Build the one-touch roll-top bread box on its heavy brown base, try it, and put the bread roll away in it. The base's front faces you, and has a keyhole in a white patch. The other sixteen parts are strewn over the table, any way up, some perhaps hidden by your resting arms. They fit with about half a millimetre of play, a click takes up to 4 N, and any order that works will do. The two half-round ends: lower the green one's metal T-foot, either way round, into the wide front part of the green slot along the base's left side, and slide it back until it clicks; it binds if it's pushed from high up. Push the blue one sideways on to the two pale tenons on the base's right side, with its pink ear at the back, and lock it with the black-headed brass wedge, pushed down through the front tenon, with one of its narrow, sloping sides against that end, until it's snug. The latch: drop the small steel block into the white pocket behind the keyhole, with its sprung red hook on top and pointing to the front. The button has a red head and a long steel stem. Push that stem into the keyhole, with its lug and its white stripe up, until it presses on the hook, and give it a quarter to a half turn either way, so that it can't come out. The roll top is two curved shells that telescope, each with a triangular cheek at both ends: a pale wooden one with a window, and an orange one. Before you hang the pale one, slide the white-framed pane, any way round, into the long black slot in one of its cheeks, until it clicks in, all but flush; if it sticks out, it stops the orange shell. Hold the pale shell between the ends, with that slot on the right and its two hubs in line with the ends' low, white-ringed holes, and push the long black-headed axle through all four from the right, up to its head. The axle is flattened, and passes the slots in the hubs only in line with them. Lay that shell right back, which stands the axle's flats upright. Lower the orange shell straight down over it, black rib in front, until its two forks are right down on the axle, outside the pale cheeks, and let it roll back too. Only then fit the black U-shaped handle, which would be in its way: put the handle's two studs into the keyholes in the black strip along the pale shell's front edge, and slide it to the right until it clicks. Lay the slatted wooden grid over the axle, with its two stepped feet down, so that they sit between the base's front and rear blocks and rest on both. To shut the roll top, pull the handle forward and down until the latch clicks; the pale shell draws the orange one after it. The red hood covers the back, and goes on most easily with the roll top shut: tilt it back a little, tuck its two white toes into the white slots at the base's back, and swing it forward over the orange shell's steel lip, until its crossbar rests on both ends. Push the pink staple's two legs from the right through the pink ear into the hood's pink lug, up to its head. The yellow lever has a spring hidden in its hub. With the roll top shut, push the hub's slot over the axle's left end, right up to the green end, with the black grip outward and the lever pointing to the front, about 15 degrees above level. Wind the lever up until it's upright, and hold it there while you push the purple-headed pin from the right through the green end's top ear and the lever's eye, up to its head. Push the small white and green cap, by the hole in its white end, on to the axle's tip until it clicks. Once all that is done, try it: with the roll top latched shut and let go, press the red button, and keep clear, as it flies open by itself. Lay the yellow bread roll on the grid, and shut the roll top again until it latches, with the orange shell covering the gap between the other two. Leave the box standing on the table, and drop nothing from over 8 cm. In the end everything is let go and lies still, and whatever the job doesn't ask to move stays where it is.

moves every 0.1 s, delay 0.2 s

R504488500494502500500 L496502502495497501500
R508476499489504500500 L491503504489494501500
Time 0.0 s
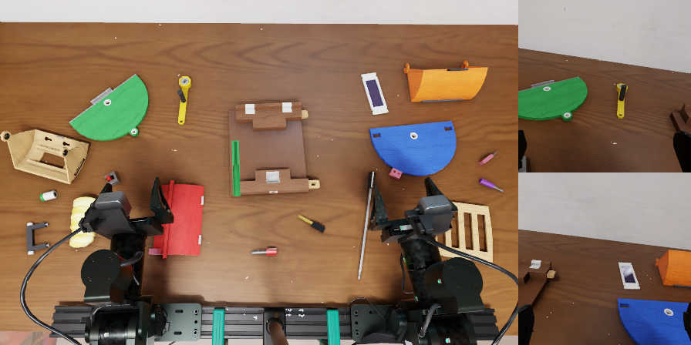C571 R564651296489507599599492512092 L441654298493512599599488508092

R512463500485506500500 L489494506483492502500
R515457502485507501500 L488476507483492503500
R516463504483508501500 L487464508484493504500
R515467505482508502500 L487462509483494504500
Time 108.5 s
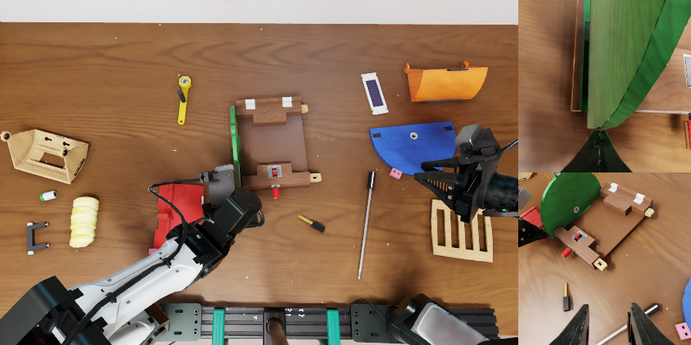C571 R567640297430554547565521573023 L490687300518576563596472507000

L498503508
L498503509
L497502509
L497502507
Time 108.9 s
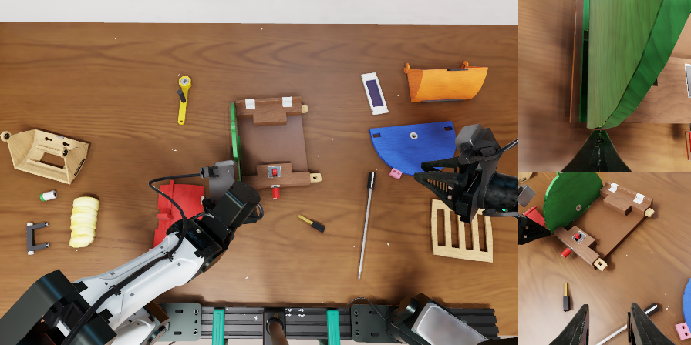C571 R567640297430554547565521573023 L489687302518576563596472506000

L498503504
L498503504
L497503504
L497502504
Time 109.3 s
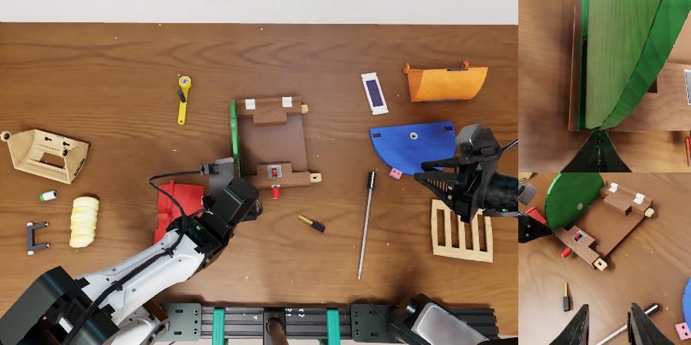C571 R567640297430554547565521573023 L490687303518576562596472506000

L497501504
L496500504
L497500503
L497499503
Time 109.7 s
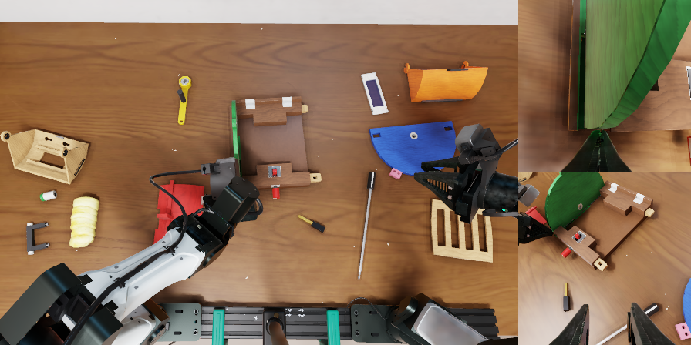C571 R567640297430554547565521573023 L490688303519577561596473505000

L497498503
L497498503
L497498503
L497498503
L498498503
L498498502
L498498502
L498498502
L498498502
L499499502
hold
L501499491
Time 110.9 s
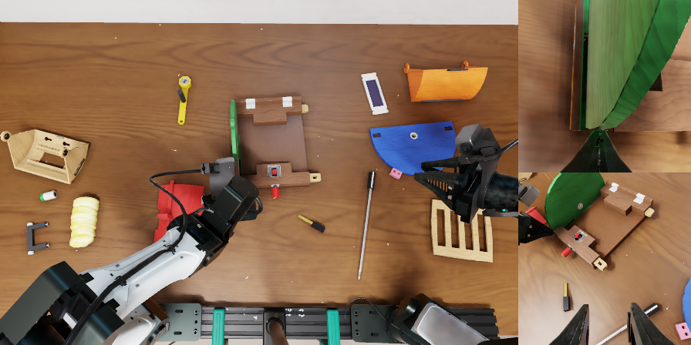C571 R567640297430554547565521573023 L489688304518577561596474505000

L503500481500501500500
L504500472
L503502464
L503512457495503499500
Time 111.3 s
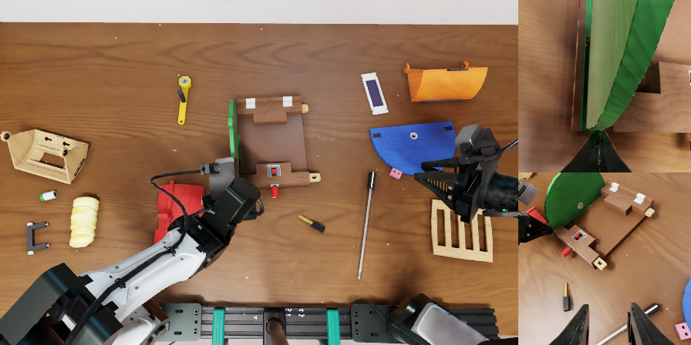C571 R567640297430554547565521573023 L489686304515575565597475506000

L502518457492503499500
L502519461492503499500
L501518467492504498500
L500518469492504499500
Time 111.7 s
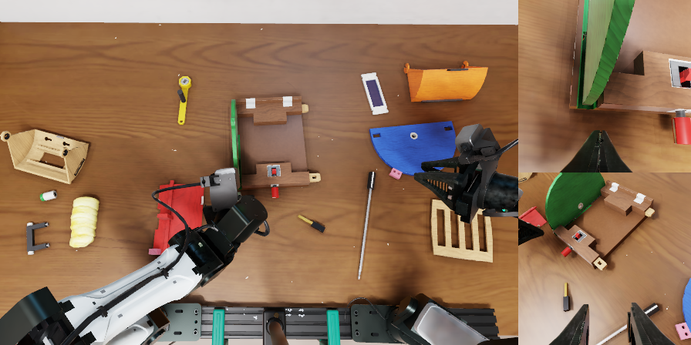C571 R567640297430554547565521573023 L490683298514572568597475507000

L500519468491505500500
L501520468491505500500
L501520468491505499500
L500520468491505499500
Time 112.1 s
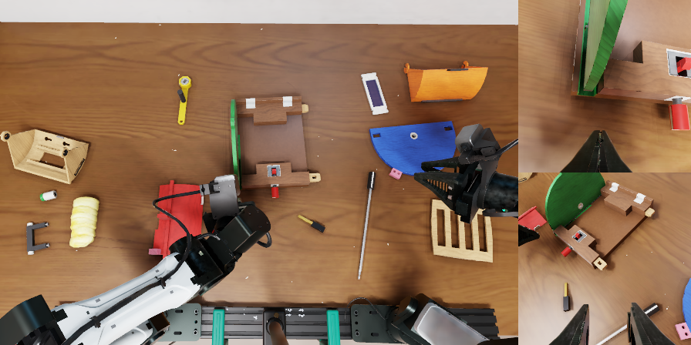C571 R567640297430554547565521573023 L490683295514571569596474508000

L500520468491505500500
L500520471491506500500
L499520475491505500500
L498520476491506500500
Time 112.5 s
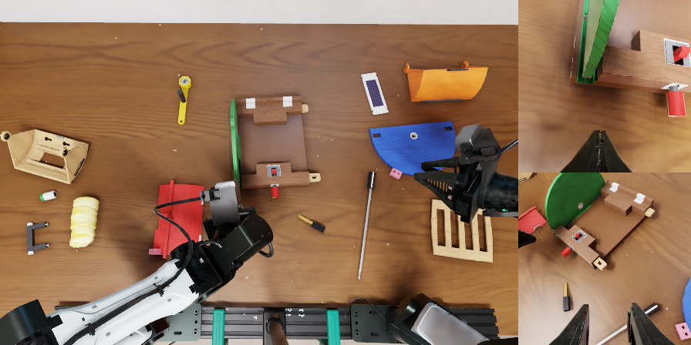C571 R567640297430554547565521573023 L490683292514571569596473508000

L499520476491506500500
L499520476491506501500
L500520477491506501500
L501516481492505500500
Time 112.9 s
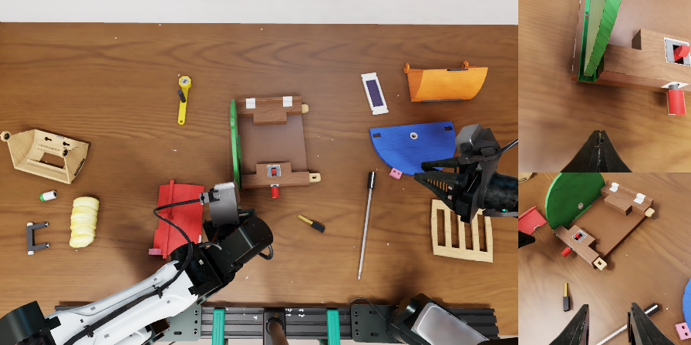C571 R567640297430554547565521573023 L490683292514571569596473508000

L503510487493504498500
L504506492495503498500
L503503495497502499500
L501503497
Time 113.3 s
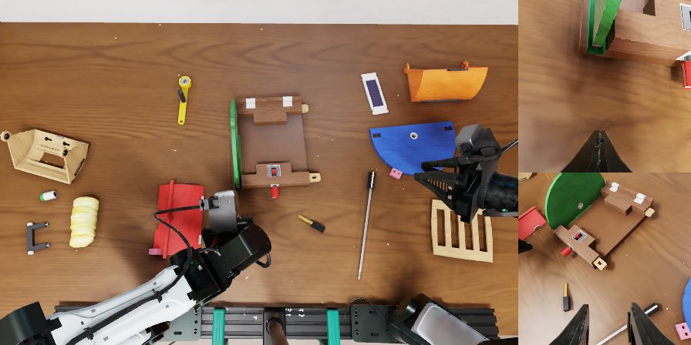C571 R567640297430554547565521573023 L489687287515575565596474507000

hold
hold
hold
hold
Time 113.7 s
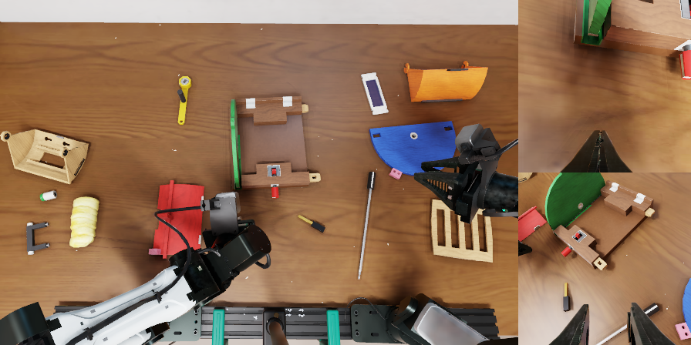C571 R567640297430554547565521573023 L490688286517576563596474506000

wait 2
R505504501494502500500 L496490505498504504500
R511508501489504499500 L494479510495507507500
R513514503483505497500 L496464521494513507500
R513518504480506496500 L503452531495518504500
R509514503484505497500 L505463524497517502500
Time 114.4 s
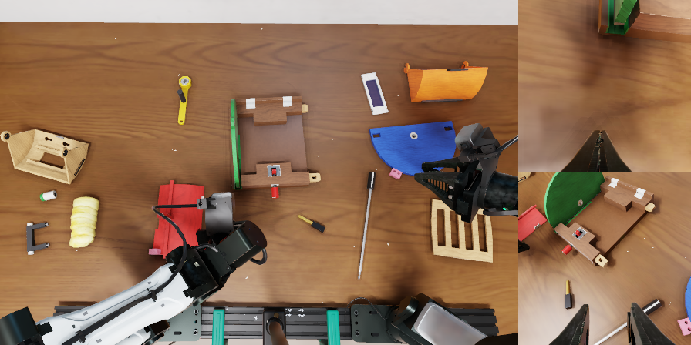C571 R569641297431557545566526570023 L485687286511582556598483506000

R507515503483506497500 L502466521497520501500
R507515505483506496500 L496465520496522501500
R506514505484506496500 L497463521498520500500
R507515505484507495500 L497459521500522498500
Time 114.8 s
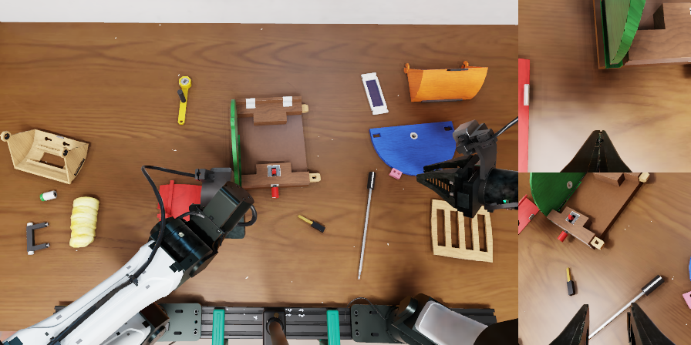C571 R571645298434564539570535562023 L483679291512587549599488497000

R508516505484508495500 L492459519500523497500
R508515506485507495500 L490459519501523496500
R508516506484508494533 L490457518504524495500
R508516507485508494533 L488457515505525494500
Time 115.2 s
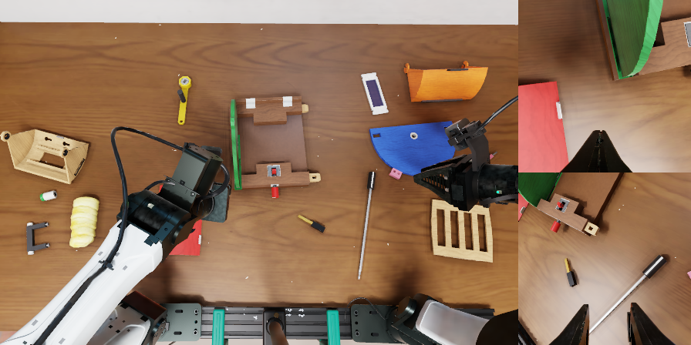C571 R572650298438572531575543549023 L477669297518590539598488482000

R508516507485509493516 L487458515506524493500
R508516507485510493500 L486457514509524492500
R508517508485510492500 L485456512511524491500
R509516508486510492500 L486457510512522492500
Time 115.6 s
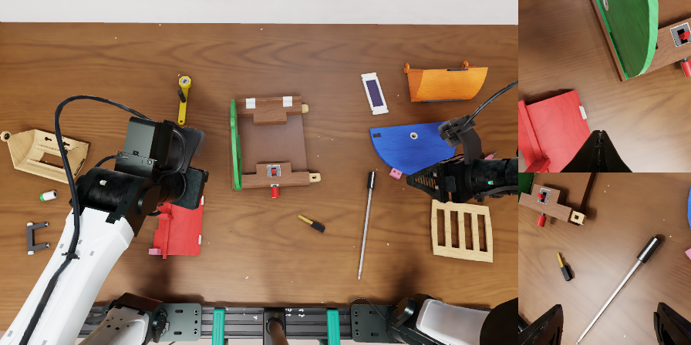C571 R573655300443579524580547537055 L469659300528590534593484466000

R509517508486511492500 L485456509516522491500
R509517509486512491500 L483455507518521490500
R508515509487511491500 L486459507518519491500
R509516509487512490500 L485458507521518491500
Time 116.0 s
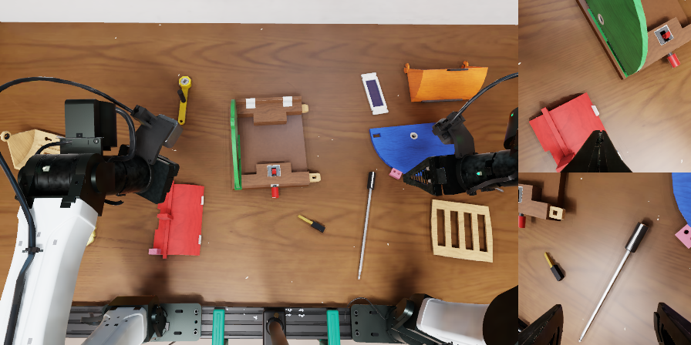C571 R575660301450585518586546522055 L461649301540585534585479452000

R510518511487514489500 L482457504524517491500
R509515509489512490500 L486463505522514492500
R510516510489514489500 L485465504525513492500
R510518512489515487500 L481468500526511490500
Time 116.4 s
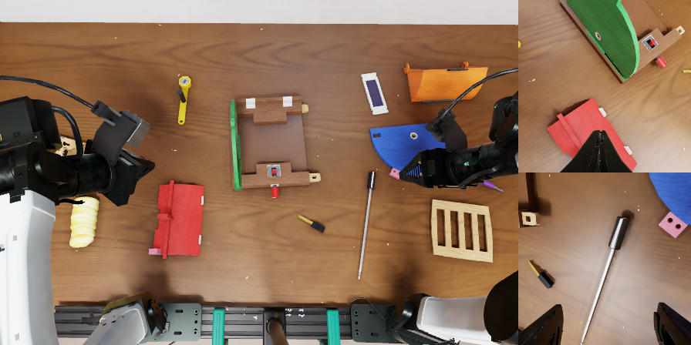C571 R576666303458590511591542506056 L453640300551577539578478441000

R510520513489516486500 L484486496522508488500
R510520512489517486500 L492502494518507487500
R510516511491515487500 L500512492512506487500
R510516513492517486500 L501506497509504491500
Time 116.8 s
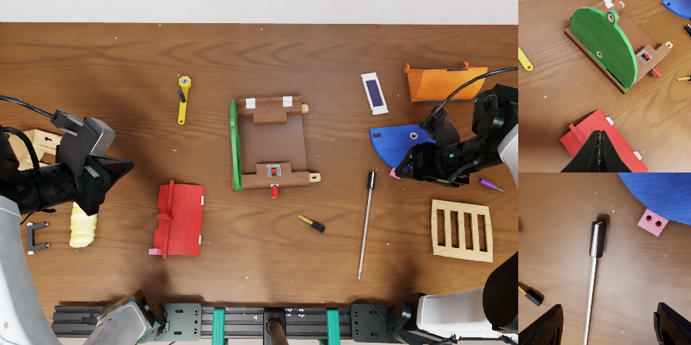C571 R577671306468594506594533490056 L447636298561564547573479434000

R510518515493518484500 L501496502510503495500
R510522516493520483500 L501492504508501497500
R510522515494521483500 L500493503506500497500
R510516511495516486500 L500493503505500497500
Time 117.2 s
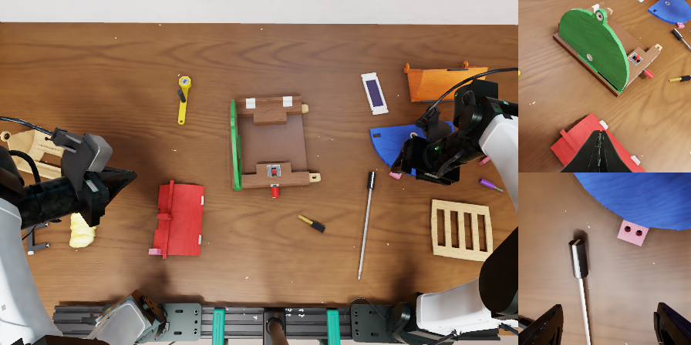C571 R578677309479598503594521473056 L447640296567558547568477430000

R510513510497514487500 L499493503505500497500
R509513511498512488500 L499494503504499498500
R507513511499511489500 L499496502
R506510508499508491500 L500498501
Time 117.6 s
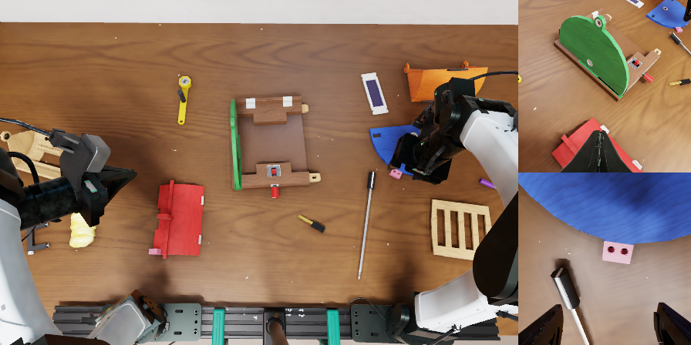C571 R579682311489599500591510459056 L447640296568556548568478430000

R506508506499505493500
R506509504499503494500
R505511504499502495500
R504513503499501495500
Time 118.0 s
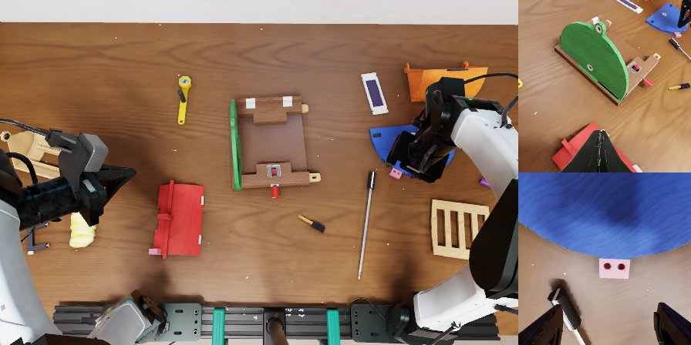C571 R579685313495600500587504451056 L447639297569553549568479429000

R503514501499500495500
R503513498498500496500
R503511495497500496500
R503509495497500496500
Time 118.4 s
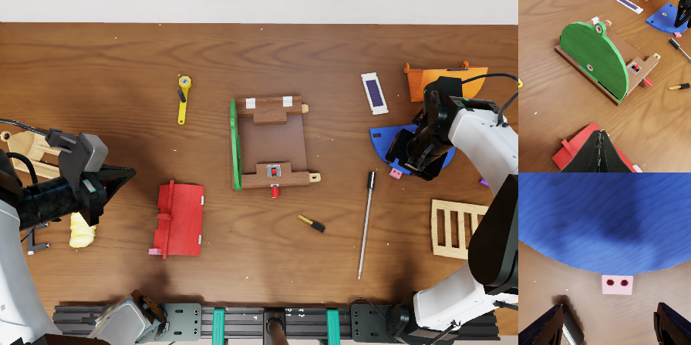C571 R580687315496600502586504450056 L447639297569553550568479430000

R503508496497500496500
R503509495497500496500
R503508496497499496500
R502507496497499497500
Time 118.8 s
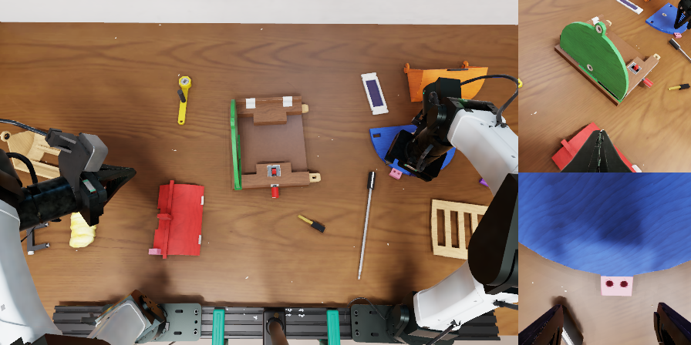C571 R580687315497600502586504450056 L447639297569553549568478430000

R502504498
R501502499
hold
hold
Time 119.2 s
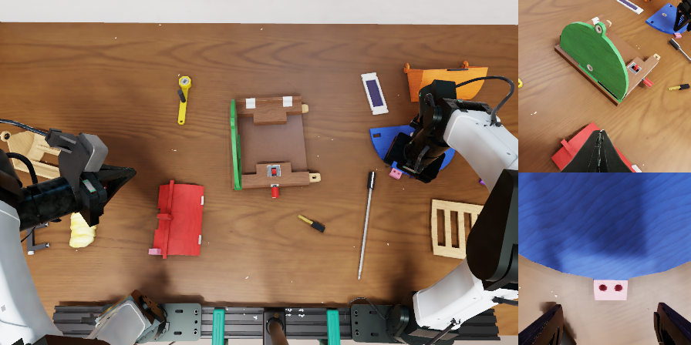C571 R580689314499600500587500450056 L447638297568553550568478430000

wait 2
R500503500
R500506500
R500508500
R500509500
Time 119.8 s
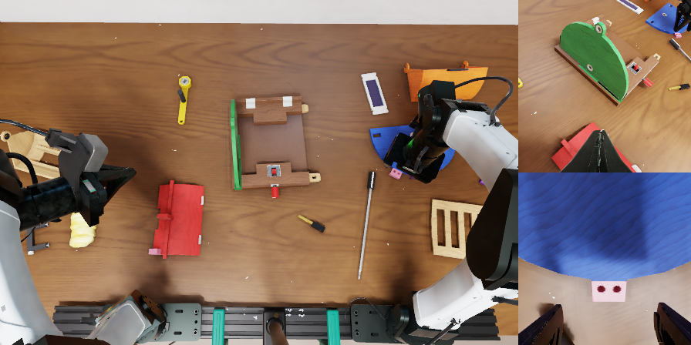C571 R581690314500600499587500450056 L447639297568553550568478430000

R500505500
R500505500
R500506500
R500505500
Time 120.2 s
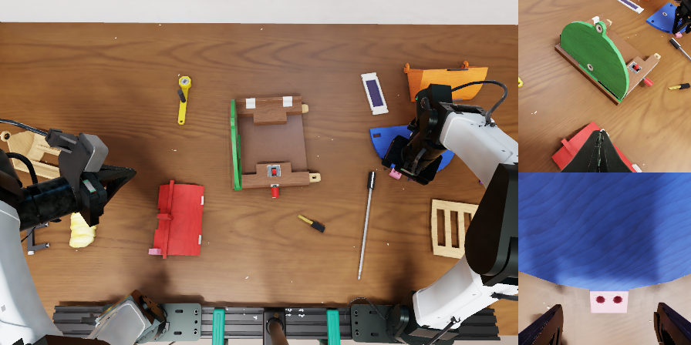C571 R581693314500600499587499450056 L447639297568554550568478430000

R500506499
R500506501
R500505501
R500503500
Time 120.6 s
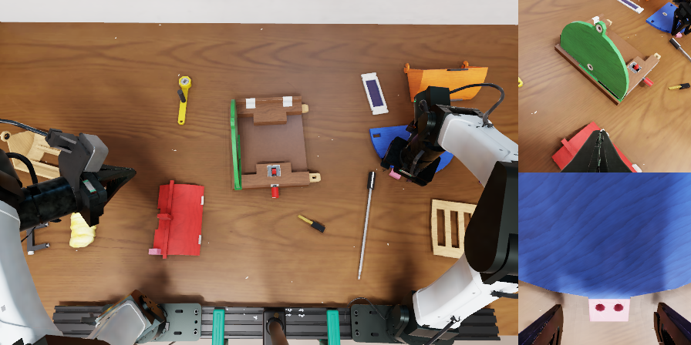C571 R581695314500600499587500450056 L447639297568554550568478430000

hold
hold
hold
R500500501501500500460
R500500500501500500460
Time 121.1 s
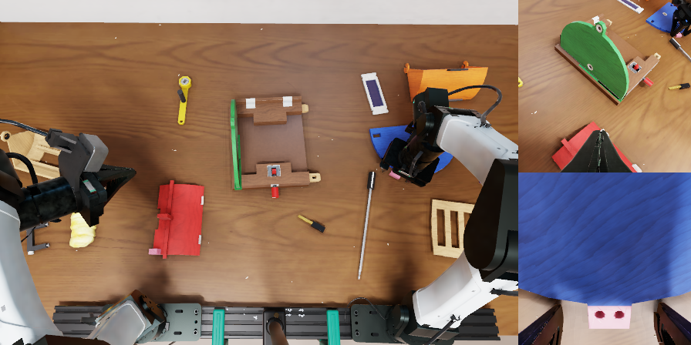C571 R581696314500600499587499450056 L447639297568554550568478430000

R500499500500500500478
R500499500500500500489
R500499500500500500489
R500499500500500500489
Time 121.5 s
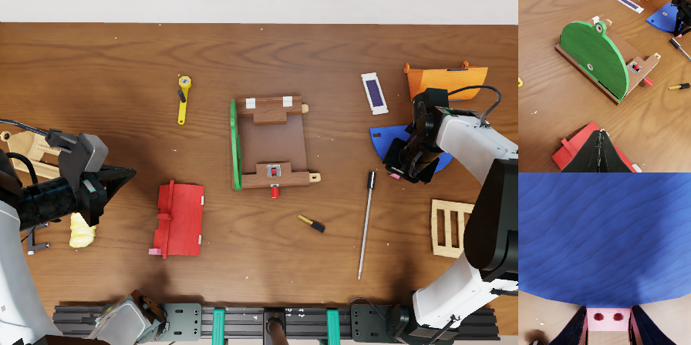C571 R581696314500600499587499450024 L447639297568554550568478430000

R500493500
R500488500
R500473502
R500460503
R500463509505500500490
R501470518509500500490
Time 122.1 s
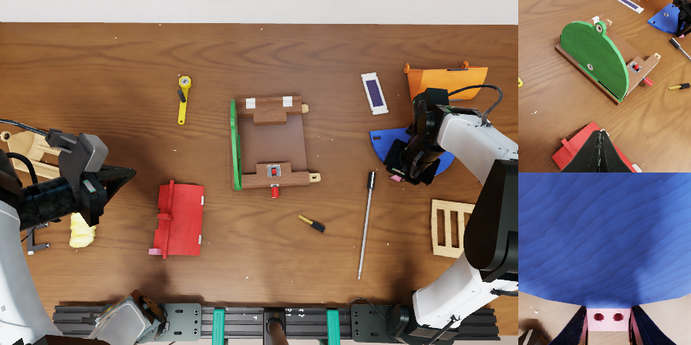C571 R580694311500600494587497450024 L447639297568554550568478430000

R501478517509500500490
R501482513507500500490
R500483512507500500490
R500482513507500500490
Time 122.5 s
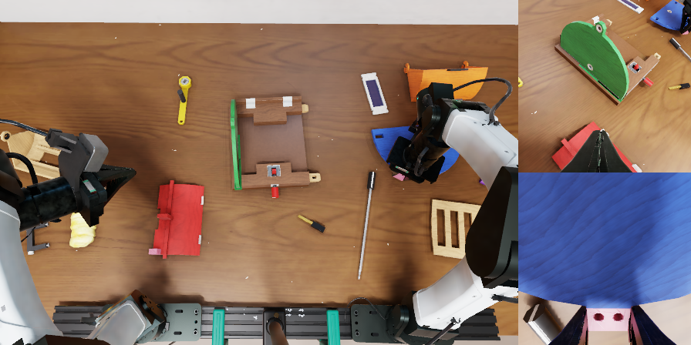C571 R580690311500600494587497450024 L447639297568554550568478430000

R500484512506500500490
R500490508504500500490
R500496502
hold
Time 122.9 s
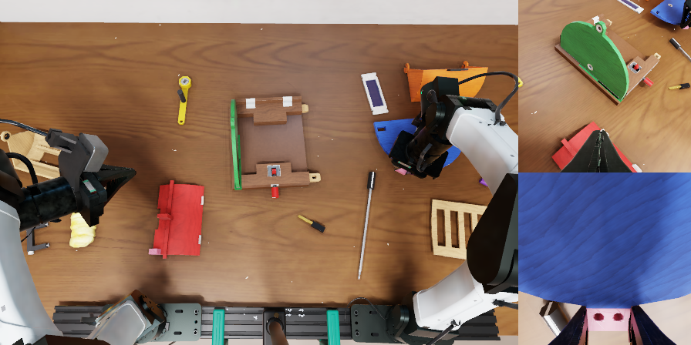C571 R581686314500600500587499450024 L447639297568554550568478430000

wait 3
R494489508502505504490 L499506504499503506500
R489477517504509507490 L498512508497506511500
R490480518505508506490 L498511506497505510500
R487479521506511509490 L501516512495505513500
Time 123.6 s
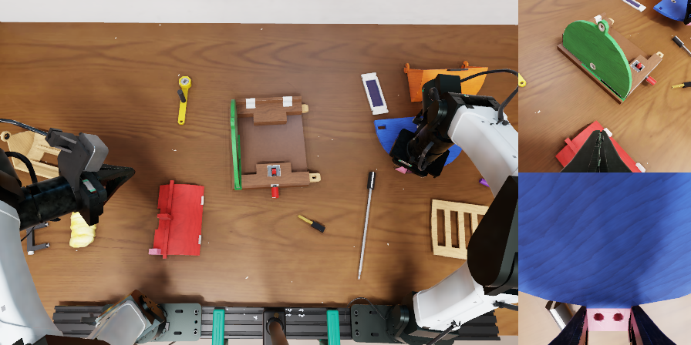C571 R580684315498600499586501449024 L447639297567556549568481429000

R483479521505513512490 L502519519494505516500
R484481520505512511490 L504517515493504513500
R482480522504514513490 L504519520492501515540
R479479521503515515490 L506520528495500519540
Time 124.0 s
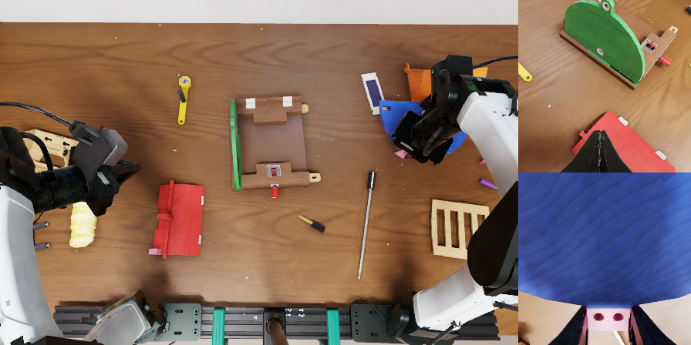C571 R577675322491599507580512441024 L448645301562566544565490425000

R482484519502512513490 L506517524494499515523
R481487517501512513490 L507515525495495514500
R481488515500512514490 L510513532499493515500
R481487517500512514490 L514512534501493515500
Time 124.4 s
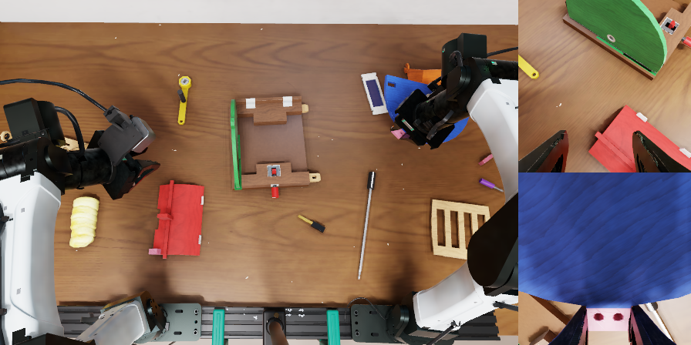C571 R573667328482597516570524433024 L451650307552575541563498422040

R481487517499511515490 L518511531501491512500
R480488516498510515490 L520510530502489511500
R480489516497510516490 L523509530503488509500
R484495512497508512490 L515511520500489507500
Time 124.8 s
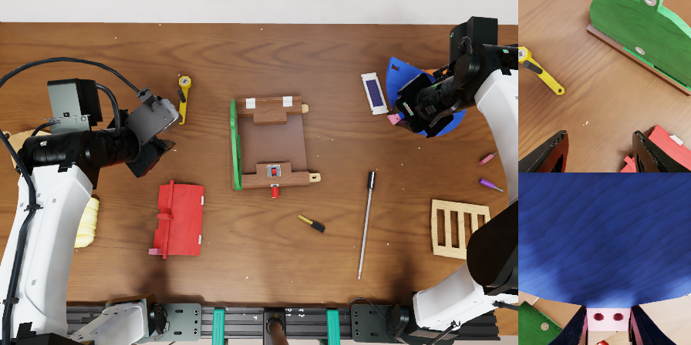C571 R568658333471593523557536426024 L457651320539578549564516425040

R484494512497508513490 L516510517501489505500
R483491512497508514490 L521505520504489503500
R481487514497508516490 L530502523507489502500
R484493511497506513490 L521506516503490502500
